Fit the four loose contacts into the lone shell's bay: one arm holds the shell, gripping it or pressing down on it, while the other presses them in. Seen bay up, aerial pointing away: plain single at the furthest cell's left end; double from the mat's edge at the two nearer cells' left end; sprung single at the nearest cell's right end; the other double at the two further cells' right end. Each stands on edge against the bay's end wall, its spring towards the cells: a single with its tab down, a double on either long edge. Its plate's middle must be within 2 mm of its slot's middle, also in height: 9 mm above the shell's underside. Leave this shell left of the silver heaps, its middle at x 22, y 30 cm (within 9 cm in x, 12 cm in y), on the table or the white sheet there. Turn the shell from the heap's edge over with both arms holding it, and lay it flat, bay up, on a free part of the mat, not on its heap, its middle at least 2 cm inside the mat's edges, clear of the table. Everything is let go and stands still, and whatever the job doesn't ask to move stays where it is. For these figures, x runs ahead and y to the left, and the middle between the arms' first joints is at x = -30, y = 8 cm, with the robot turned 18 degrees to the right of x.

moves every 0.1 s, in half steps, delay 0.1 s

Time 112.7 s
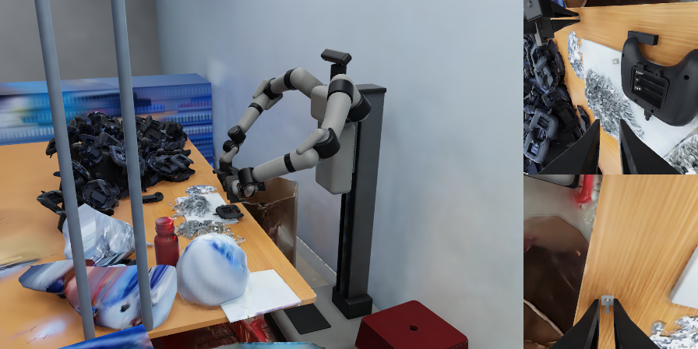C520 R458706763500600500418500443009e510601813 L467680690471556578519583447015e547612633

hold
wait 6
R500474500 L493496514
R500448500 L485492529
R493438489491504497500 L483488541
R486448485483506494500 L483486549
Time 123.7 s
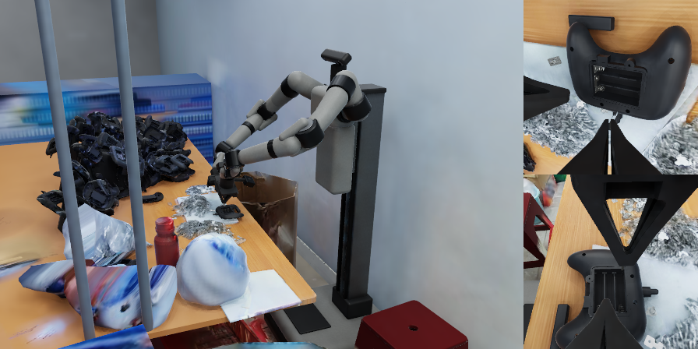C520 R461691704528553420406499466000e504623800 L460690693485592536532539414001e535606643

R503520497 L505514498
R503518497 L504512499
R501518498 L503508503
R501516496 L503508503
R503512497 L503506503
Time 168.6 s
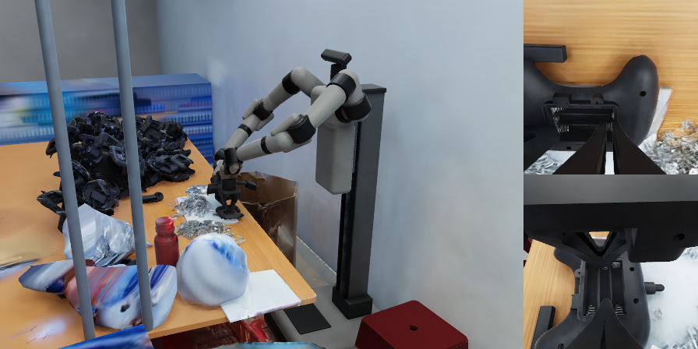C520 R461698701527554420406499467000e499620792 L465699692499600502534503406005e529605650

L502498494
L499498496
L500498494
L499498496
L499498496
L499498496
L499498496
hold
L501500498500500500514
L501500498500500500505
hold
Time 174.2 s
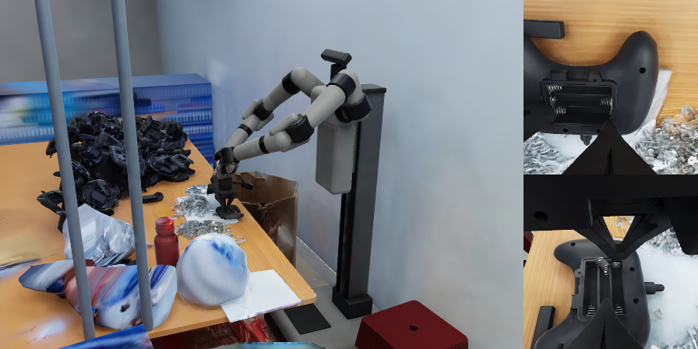C520 R461698701527554420406499467000e499620792 L462698690499600503535503407000e528605652

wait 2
L504502501
L506504502
L507506505
L509504505
L509504503
L511504500
L510502501
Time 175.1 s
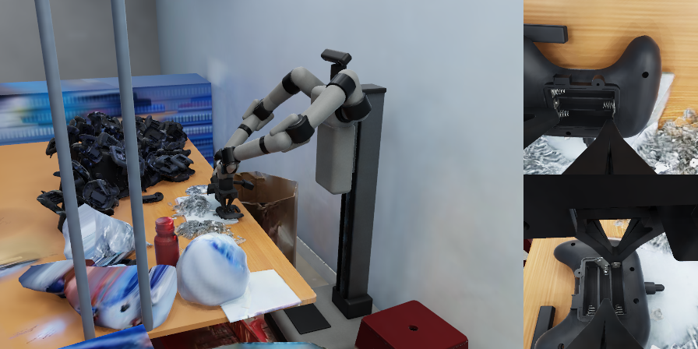C520 R461698701527554420406499467000e499620792 L462698691498600503535503406000e528605651

L512502502
L508502503
L504502499
hold
hold
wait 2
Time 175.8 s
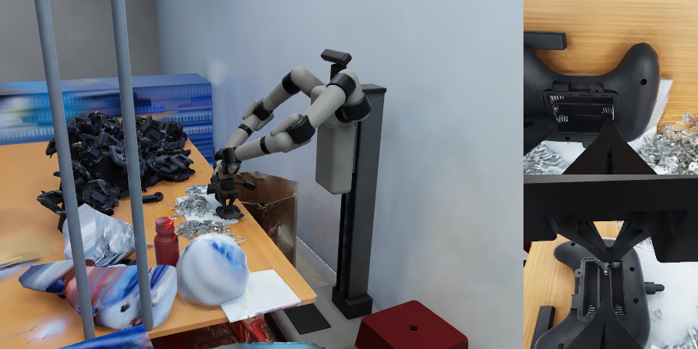C520 R461698701527554420406499467000e499620792 L463699691498600503535503406000e529605651

hold
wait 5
L502500501
L504500501
L506500502
L506500502
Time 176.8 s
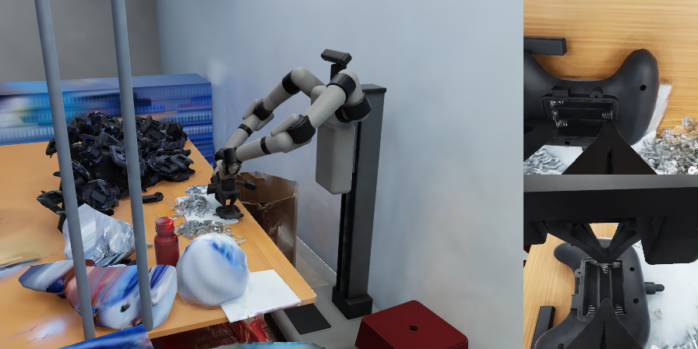C520 R461698701527554420406499467000e499620792 L464699692498600503535503406000e529605650

L506500502
hold
hold
hold
hold
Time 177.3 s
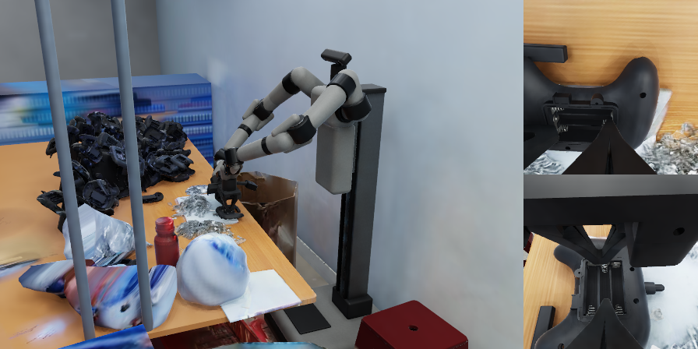C520 R461698701527554420406499467000e499620792 L465700692499600503535503406000e529605650

hold
L501498498
L503500499
hold
L503504499
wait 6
L500502500
L499502502
L499504502
L497504501
hold
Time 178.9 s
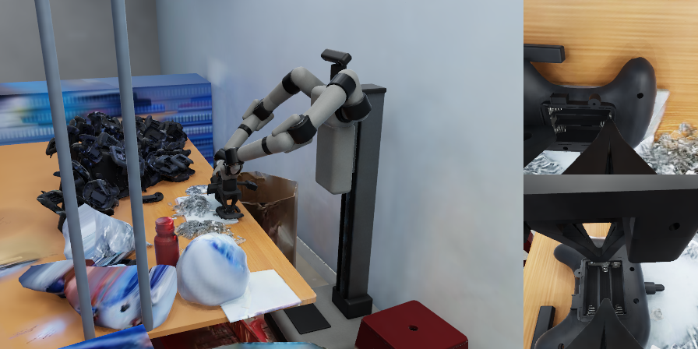C520 R461698701527554420406499467000e499620792 L466700691498600503535503407000e530605650

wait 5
L501500503
hold
L501500504
L500500506
L502500507
L500500506
hold
L501500504
L500500506
L501500504
L502500507
L500500506
L501500504
L501498504
L501496504
L501496504
L501496503
L501496503
hold
hold
hold
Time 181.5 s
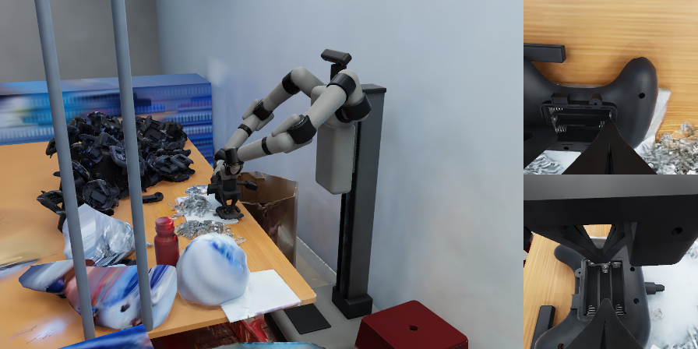C520 R461699701527554420406499467000e499620792 L466700692498600503535503407000e530605650

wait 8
L499502497
L501504498
L499504497
L499504497
hold
hold
hold
hold
L498504499
L498506499
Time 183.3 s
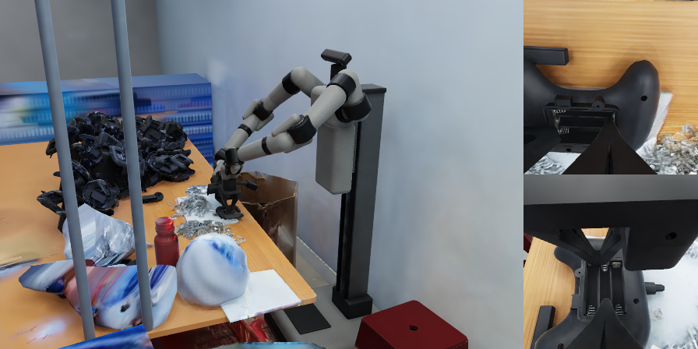C520 R461699701527554420406499467000e499620792 L466700692498600503535503407000e530605650

L500504500
L501506498
L500504500
L500504500
hold
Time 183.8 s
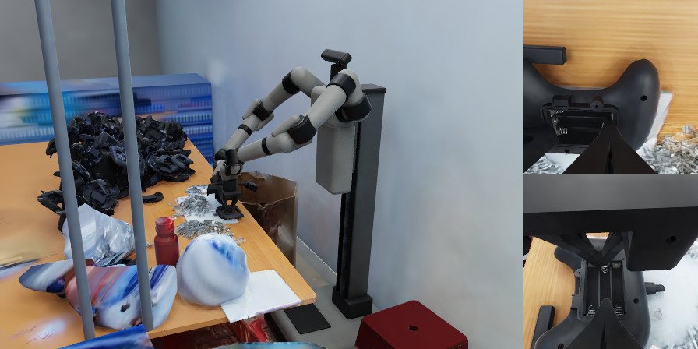C520 R461699701527554420406499467000e499620792 L466700692498600503535503407000e529605650

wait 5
L500502500
L500504500
L502506501
L501504503
hold
hold
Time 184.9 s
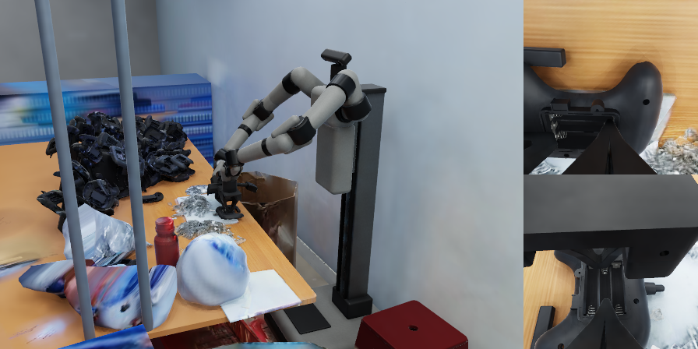C520 R461699701527554420406499467000e499620792 L466701692498600503535503406000e529606650

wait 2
L500488500
L499474502
R500482500 L497466503499498502514
R501464498 L497464503499494502505
R484448520 L497472503499482502505
R462434535 L501482503500472500500
R458440529496502505500 L503490503500478500500
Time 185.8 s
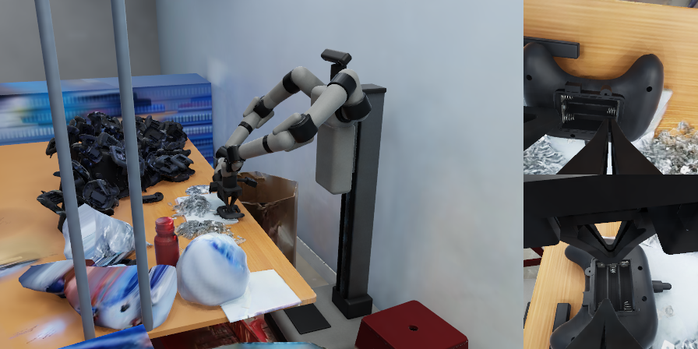C520 R462696705529555422406503466000e500617794 L466697693498600503544504410002e531603648

R453444530496500505500 L503492503500480500505
R457442531494498504500 L502492505499478497505
R445438540494500504500 L504490506499476497500
R453452530496502505500 L504492506500486500500
R456454527496502505500 L506492506500486500500
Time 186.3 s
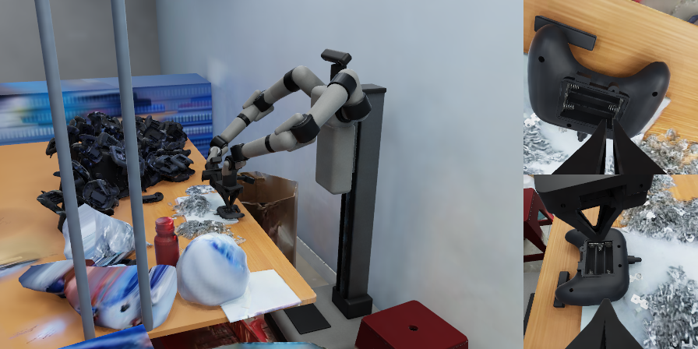C520 R453688715529556422406502467000e500611798 L465696694497600502561503421005e532603647

R455448531495500502500 L503492503501476498500
R447446534494500504500 L504492506501476498500
R442456532505508517514 L506494508501472498505
R446464519513514524506 L509494510501466498505
R446470508515518529506 L511494510501464498506
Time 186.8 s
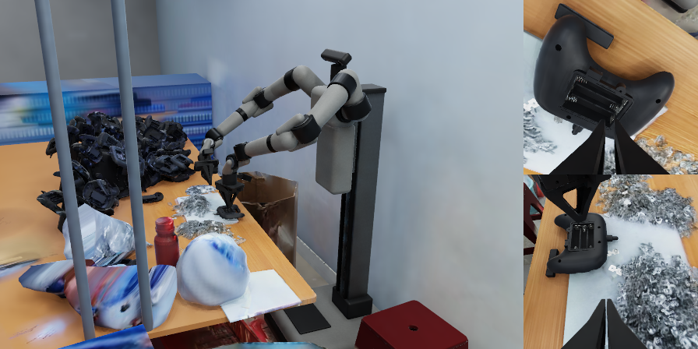C520 R444683724523559423404499471004e500608800 L465695694497600501578503437008e533604646

R447476505516520531500 L509494510501464498500
R452484504519518530505 L509494510501462498505
R453482502517518529505 L510494512501462496500
R449476501516518531505 L509494516501464496500
R451478502517518529500 L507492517501464498500
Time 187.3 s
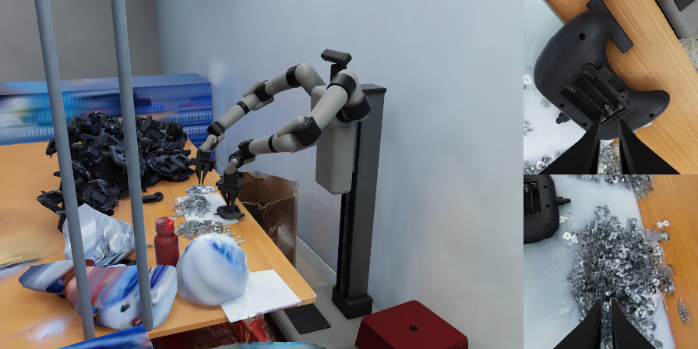C520 R433684728494575434403480486008e501601801 L467695694497600499595502468015e533606646

R451480500517518529505 L506488524503466499505
R451480495517518529505 L502486524504466499505
R455480488517516529506 L501488522504464501506
R457478485515516529505 L501488522502464501500
R456480486515516529506 L502490524503464499505
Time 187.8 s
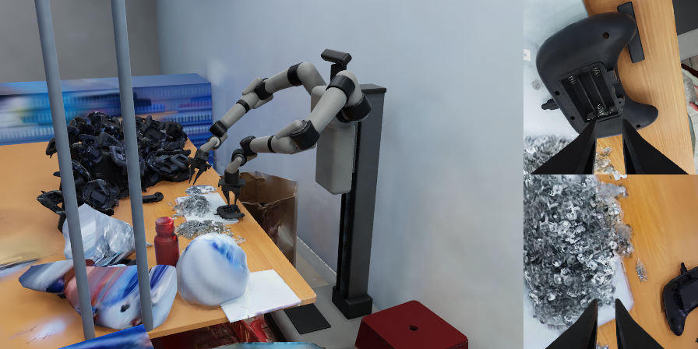C520 R423686733465582455409459498015e500599799 L468694695499600498600501502021e532609648

R457482489515516529500 L500488523504464501500
R458482487517516529505 L501492520504464501505
R455482488518516528500 L504496518503466499500
R456484486516516527506 L501510520503482499500
R457486491515518529505 L500524519
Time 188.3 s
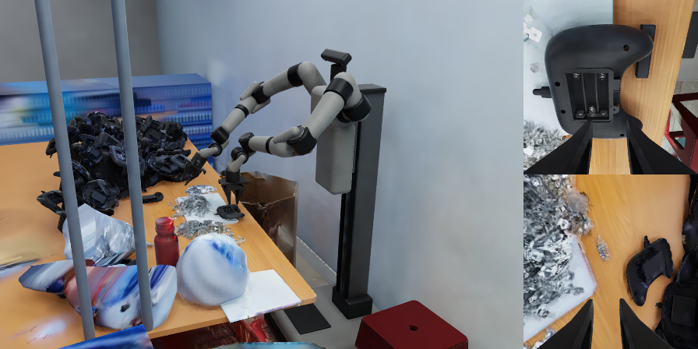C520 R413686735440577478421439502022e496603792 L469694697500600498594501533027e530615651

R459492490516518527506 L499518508
R462498488517518525500 L498502506
R460502486513514524500 L494492506
R464510483508510518500 L494490506
R471524485501506509500 L492490506
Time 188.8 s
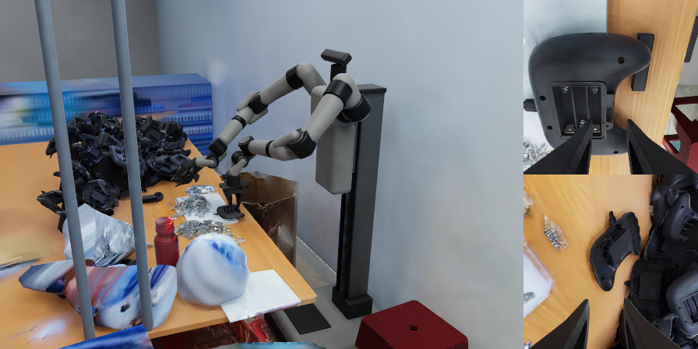C520 R403688737423563502437423501027e493612781 L470698698501600499594499535027e530618653

R476526483e501538475 L494490506
R481518483e503532484 L495492507
R486518485 L495494502
R488514485 L497494503
R486506485 L497496501
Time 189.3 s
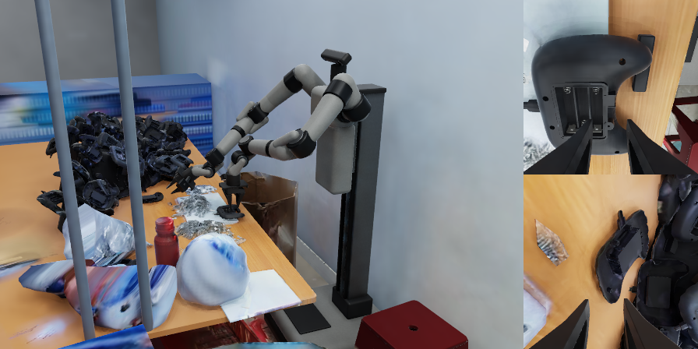C520 R398696738421561505439421501027e493620775 L470698698501600499594500535027e530618653

R488500481
R490498481
R489496483
R489496483
R489496483
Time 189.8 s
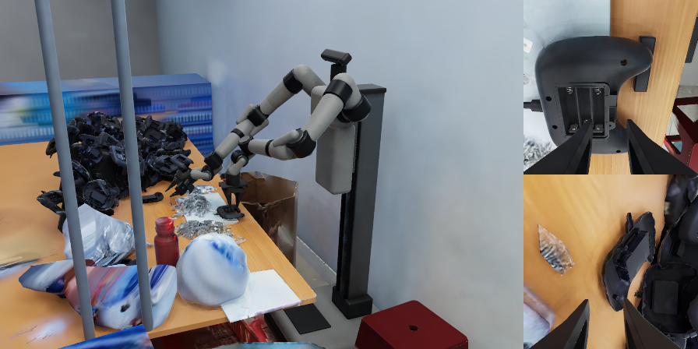C520 R397699738421561505439421501027e494622772 L469697698500600499594500534027e530618653

R489496483e501512496
R491494484e502510501
R496492486
R496490486
R492486487
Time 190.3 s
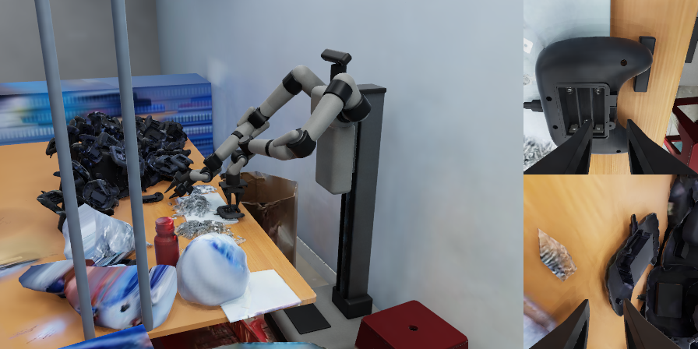C520 R396701738421561505439421502027e494624772 L469697699500600499594500534027e530618653

R492486487
R494486487
R495488490
R494488492
R495490496
R497496497
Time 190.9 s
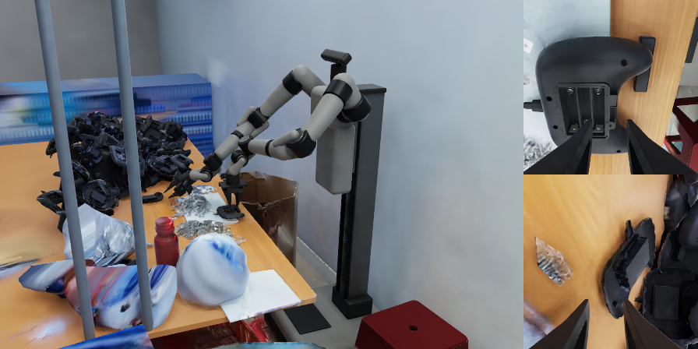C520 R396700736421561504439421502027e494624772 L469697699500600499594500534027e530618653

hold
hold
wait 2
L501510503
L501518503500502500500
L501520503
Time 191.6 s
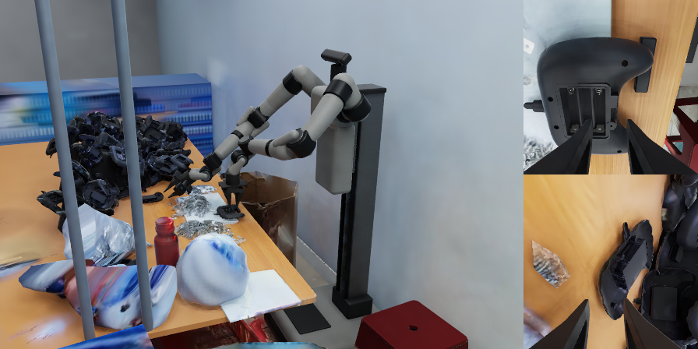C520 R396699736421561503439420502027e494624771 L469697699500600500594500534027e530618653

L504518501
L506516500
L504516501
L504520499
L504520499
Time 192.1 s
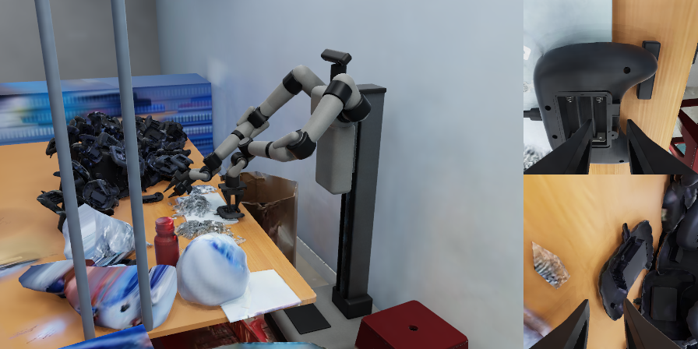C520 R396699736421561503439420502027e494624771 L469700699499600500594501533027e530619654

L504518501
L504516501
L506512502
L504510499
L504508499
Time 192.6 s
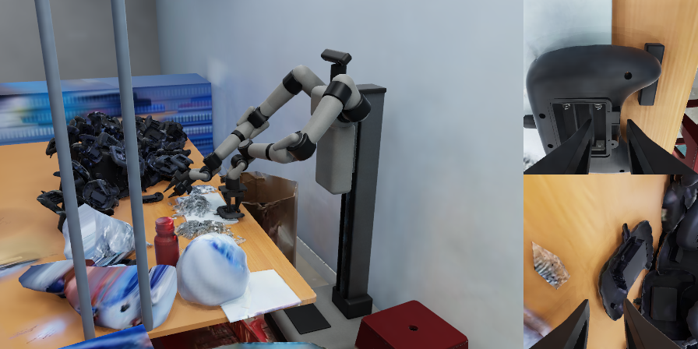C520 R396699736421561503439421502027e494624771 L469702699500600500594500533027e530620654

L504508499
L504508499
L504508499
L502504501
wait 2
L503502499500500500494
L503502499500500500494
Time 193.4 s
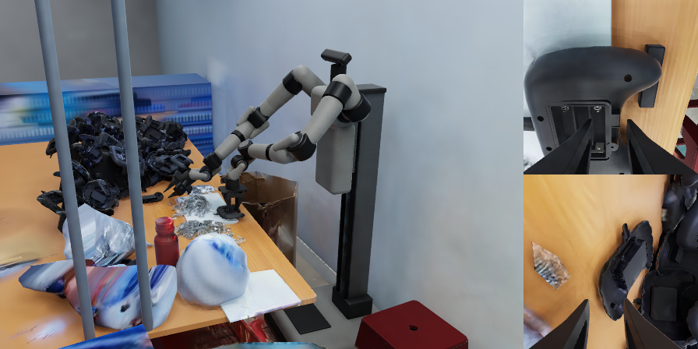C520 R396699736421561503439421502027e494624771 L469702699500600500594500533026e530621654

L503502499500500500488
L501500498500500500488
L500500500500500500490
hold
hold
